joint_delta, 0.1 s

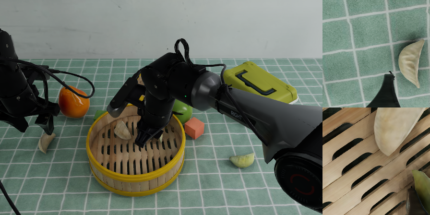R joints 39 138 -122 -8 61 -20, 446 34 44, 31 11 -95, 85 -47 23, 23. L joints 0 117 -93 -3 63 10, 440 294 67, 12 -2 -99, -15 -99 0, 55. Camera 11 27 510, 74 -2 -67, -2 -100 1

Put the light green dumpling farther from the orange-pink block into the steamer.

R500500500500500500491 L501502502501497502501
